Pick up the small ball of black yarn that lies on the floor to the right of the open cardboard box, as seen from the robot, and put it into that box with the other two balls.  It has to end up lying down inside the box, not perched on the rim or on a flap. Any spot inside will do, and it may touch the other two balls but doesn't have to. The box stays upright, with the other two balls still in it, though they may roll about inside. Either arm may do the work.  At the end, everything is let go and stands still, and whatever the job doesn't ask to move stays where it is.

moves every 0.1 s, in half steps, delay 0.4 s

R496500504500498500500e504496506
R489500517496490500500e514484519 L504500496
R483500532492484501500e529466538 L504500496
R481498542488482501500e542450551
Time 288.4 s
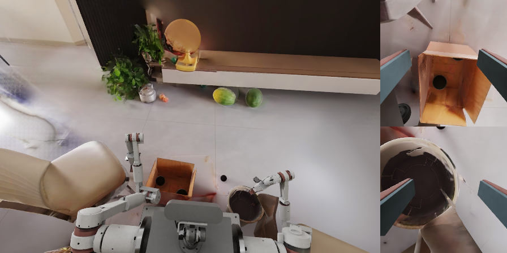C547 R611775366501597525584485553078e639765303 L417766398497600500506500600078e436754348

R488498545484482503500e551434558
R498496546480486504500e559422557
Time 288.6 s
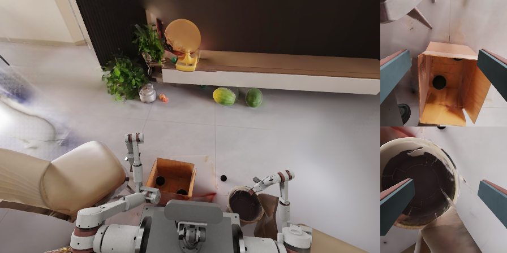C547 R610775367501597524583486555078e640764304 L416766398497600500506500600078e436754348

R514494543476494504500e561412553
R529490540476502506500e562408545
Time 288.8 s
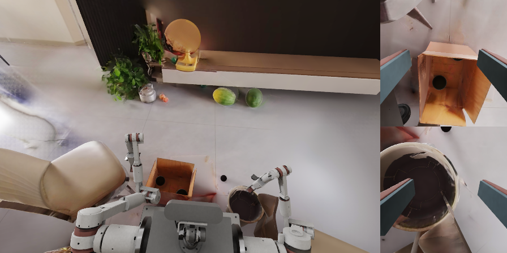C547 R608775371498598520579489560078e643760308 L416766398497600500506500600078e436754348

R539484537479510508500e559410531
R547478534481516510500e552418522
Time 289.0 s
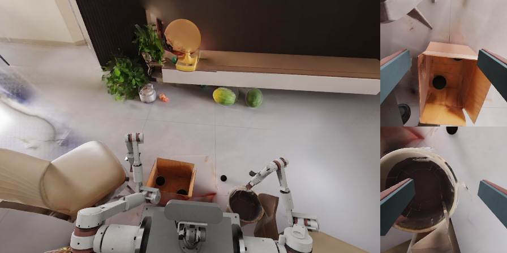C547 R606775377494599512575496567078e651751315 L416766398497600500506500600078e436754348

R547476530485518509500e541430513
R538480523491516507500e533448505
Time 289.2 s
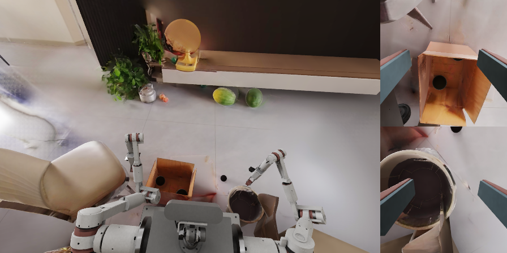C547 R608774381491600503575505566078e657742320 L416766398497600500506500600078e436754348

R525488514494510504500e518468501
R510496503e508488499
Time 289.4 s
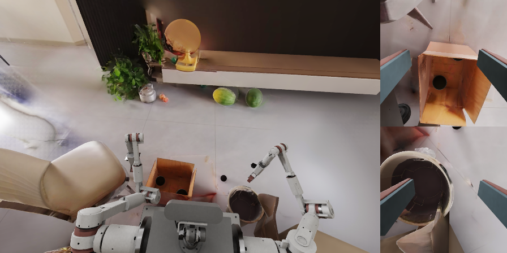C547 R611773384488599497577511563078e661735322 L416766398497600500506500600078e436754348

R502500500
hold
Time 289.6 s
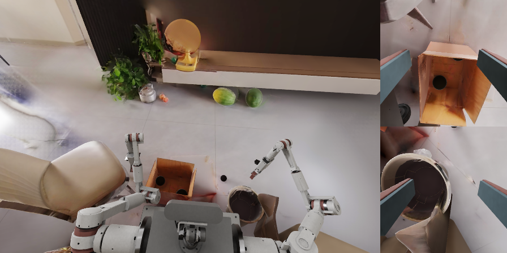C547 R615770387484599494581517557078e665728323 L416766398497600500506500600078e436754348

hold
hold
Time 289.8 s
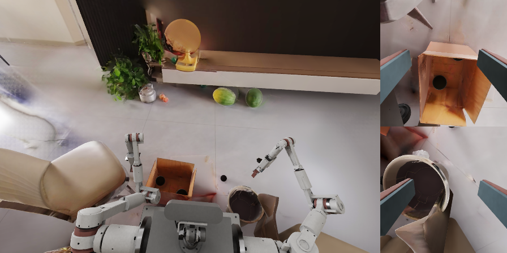C547 R618769388483598492582519554078e667725324 L416766398497600500506500600078e436754348

R495508508500502500500e494504504
R483526534500508500500e479510518
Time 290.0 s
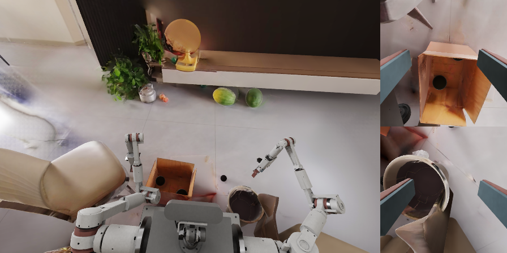C547 R618769388483598492582519554078e667725324 L416766398497600500506500600078e436754348

R467552565500516500500e459520536
R451578588500522498500e436528549
R438606599500526494500e415536559
R428630600497528490500e395540563
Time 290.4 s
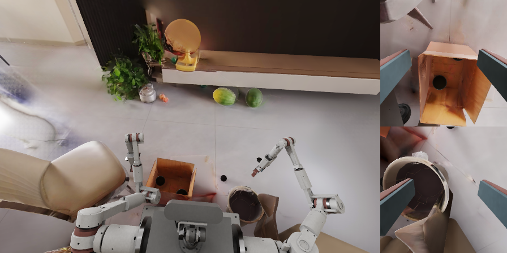C547 R617770390482598493583518552078e666725325 L416766398497600500506500600078e436754348

R423648589497528486500e381544560
R422658573499526482500e370544551
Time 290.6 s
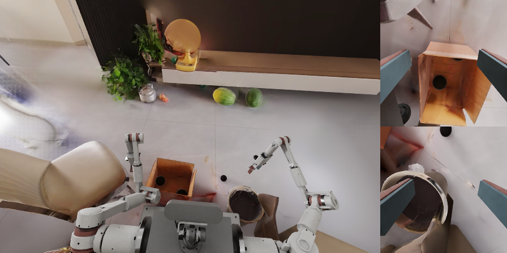C547 R614776399482598496587518546078e661727329 L416766398497600500506500600078e436754348

R424662550498520478500e365542541
R428654526498516476500e362536531
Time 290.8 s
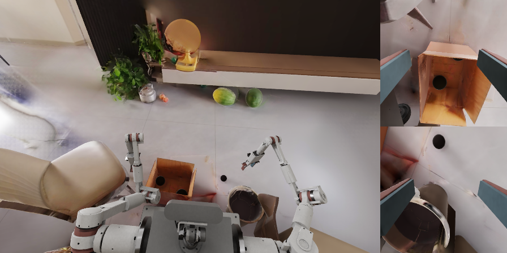C547 R608788411485599497592515536078e651731335 L416766398497600500506500600078e436754348

R434640507498512476500e367532519
R443622495498506476500e378524510
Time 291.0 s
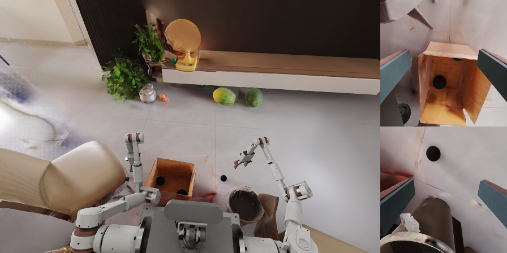C547 R601804421491600499596509525078e639736341 L416766398497600500506500600078e436754348

R453596486500502478500e398518504
R465566485501500484500e426514498
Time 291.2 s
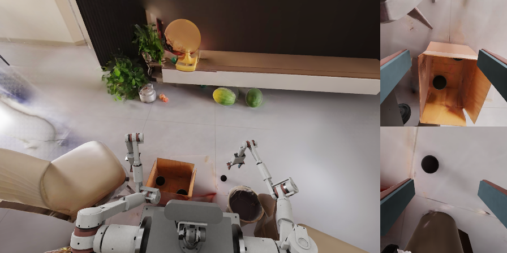C547 R594821426500600499599501517078e625740345 L416766398497600500506500600078e436754348

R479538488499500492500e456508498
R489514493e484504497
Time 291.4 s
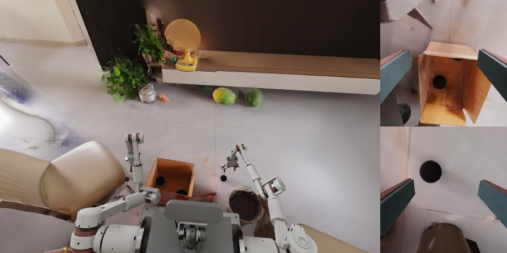C547 R588835427509600499599492513078e612743347 L416766398497600500506500600078e436754348

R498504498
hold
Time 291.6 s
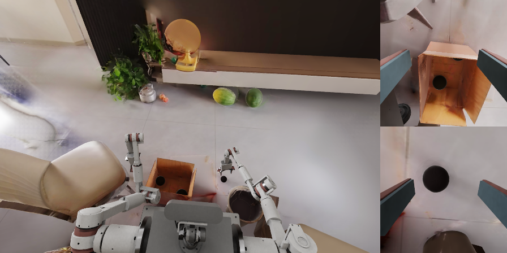C547 R584844426516599499598484512078e602744347 L416766398497600500506500600078e436754348

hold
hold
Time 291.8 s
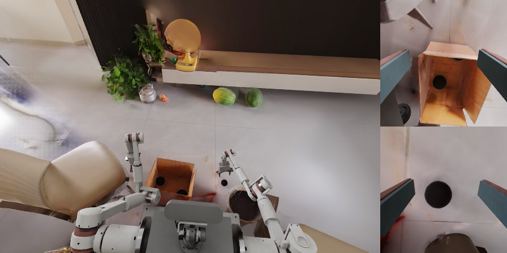C547 R583847425519598499598482512078e598745347 L416766398497600500506500600078e436754348

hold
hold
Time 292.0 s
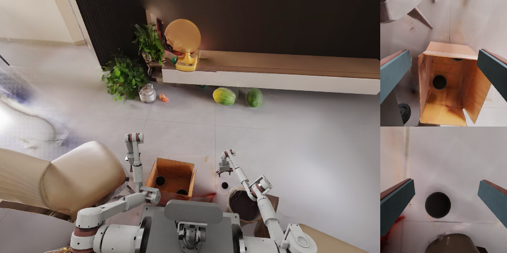C547 R583848425519598499598482512078e598745347 L416766398497600500506500600078e436754348

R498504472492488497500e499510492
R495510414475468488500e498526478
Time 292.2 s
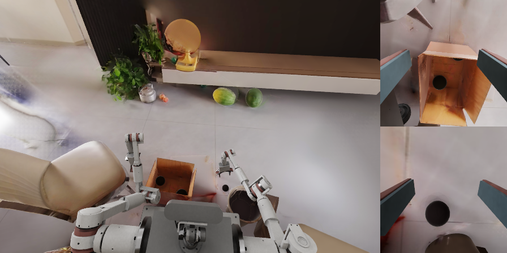C547 R583848425519598499598482512078e598745347 L416766398497600500506500600078e436754348

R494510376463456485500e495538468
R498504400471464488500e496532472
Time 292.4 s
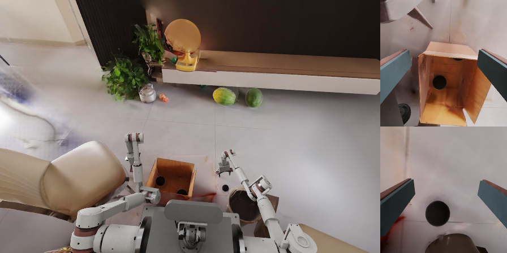C547 R583848425519598499598482512078e598745347 L416766398497600500506500600078e436754348

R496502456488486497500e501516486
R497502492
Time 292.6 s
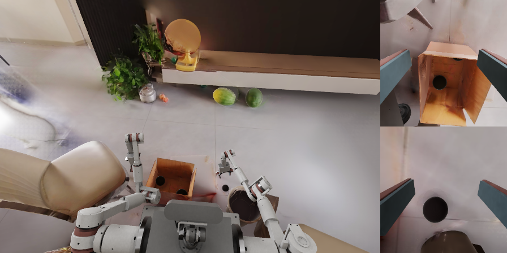C547 R583848419522597495596480520078e597747346 L416766398497600500506500600078e436754348

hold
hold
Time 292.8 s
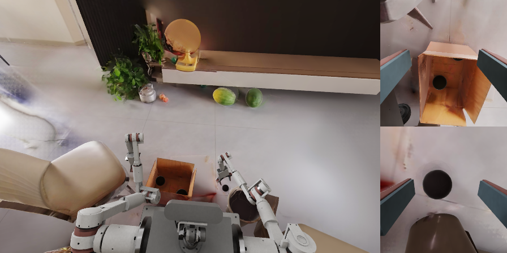C547 R582849407529595486590479538078e597750343 L416766398497600500506500600078e436754348

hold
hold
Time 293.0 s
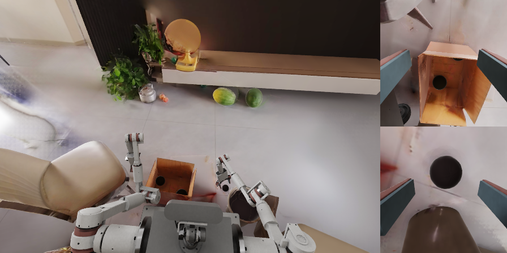C547 R582850403530594483588480542078e597752341 L416766398497600500506500600078e436754348

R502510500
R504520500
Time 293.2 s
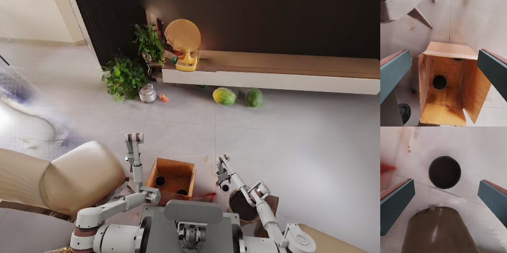C547 R582850403530594483589480542078e597752341 L416766398497600500506500600078e436754348

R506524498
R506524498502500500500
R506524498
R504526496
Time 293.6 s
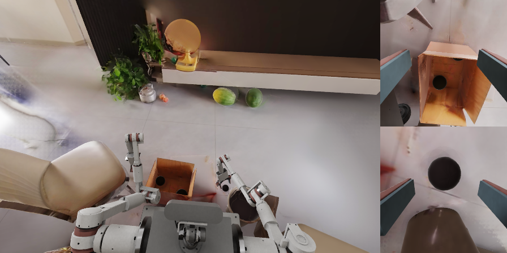C547 R582851403529594483589480542078e596752341 L416766398497600500506500600078e436754348

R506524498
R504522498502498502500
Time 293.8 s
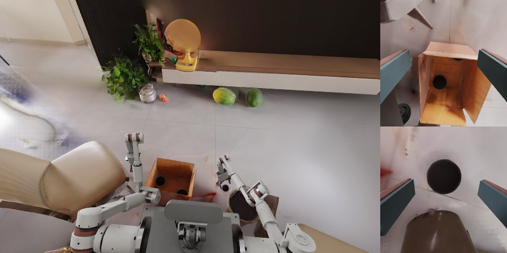C547 R583853404529594484589480541078e596752341 L416766398497600500506500600078e436754348

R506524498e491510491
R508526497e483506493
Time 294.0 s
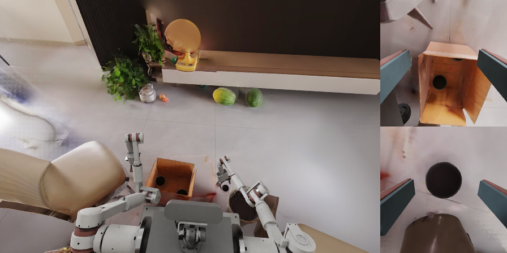C547 R583855404529594485589479541078e595752341 L416766398497600500506500600078e436754348

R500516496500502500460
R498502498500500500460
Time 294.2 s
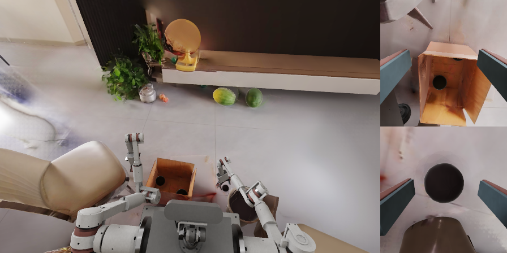C547 R584858404529594485589479541078e594753341 L416766398497600500506500600078e436754348

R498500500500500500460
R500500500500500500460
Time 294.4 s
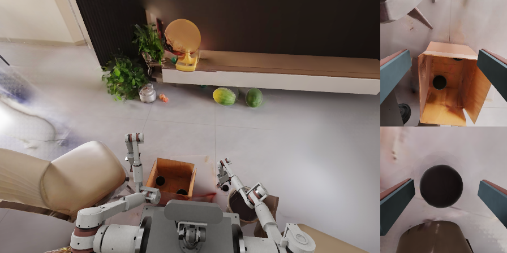C547 R585861404529595486588479542078e594754340 L416766398497600500506500600078e436754348

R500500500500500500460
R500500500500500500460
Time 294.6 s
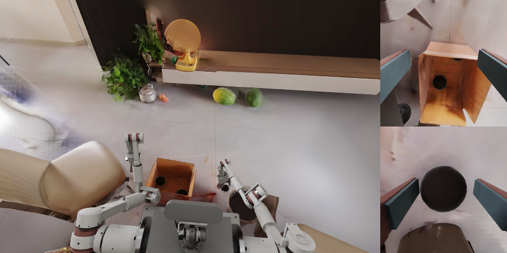C547 R585862403529595486588479542060e593754339 L416766398497600500506500600078e436754348

hold
R494486500498504502490
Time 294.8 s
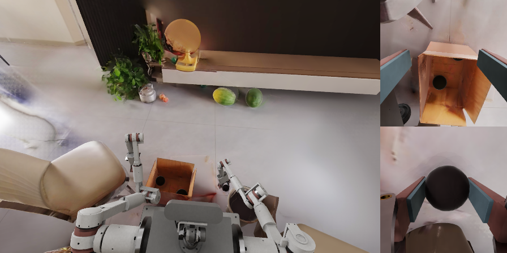C547 R585862403529595486588479542050e593754339 L416766398497600500506500600078e436754348

R488472499497506506490
R474454502495508510490
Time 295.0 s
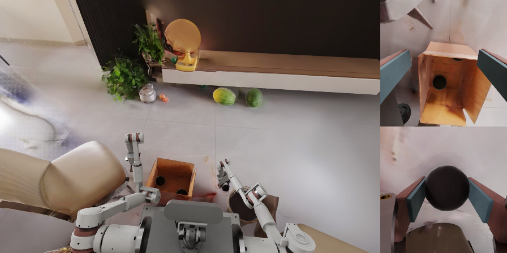C547 R585862403529595486588479542050e593754339 L416766398497600500506500600078e436754348

R468442503493510513490
R454426504492508519490
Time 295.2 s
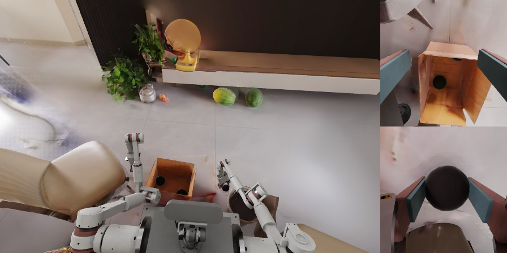C547 R585861403529595485589479542050e593754339 L416766398497600500506500600078e436754348

R446416500492508523490
R440414505494506525490
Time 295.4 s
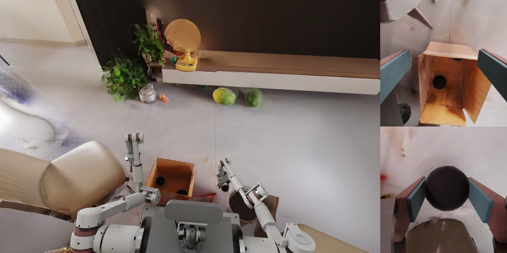C547 R582859402526595482590483540050e594753340 L416766398497600500506500600078e436754348

R438418503496504524490
R436416505498500526490
